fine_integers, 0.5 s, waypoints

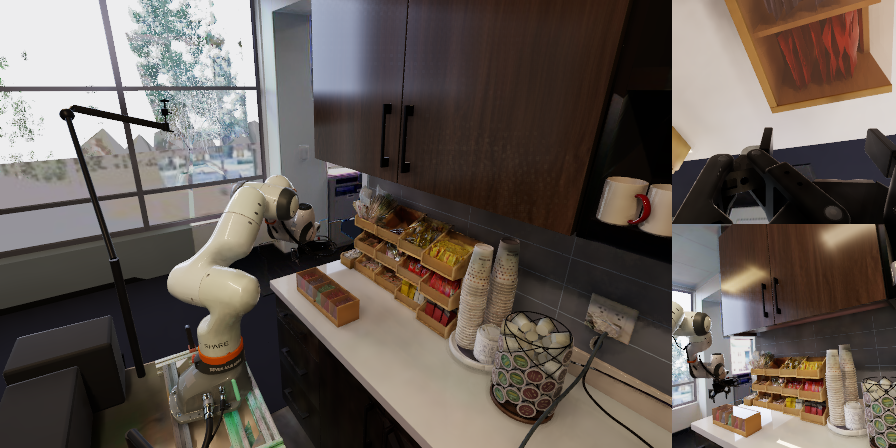R 529 566 134, 16 30 -94, -97 23 -9, 80. Camera -129 -869 929, 46 81 -36, 87 -50 0
52896,56620,13364,-17639,21922,1910,7954

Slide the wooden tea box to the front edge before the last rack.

52619,59262,12574,-19266,20434,2296,7921
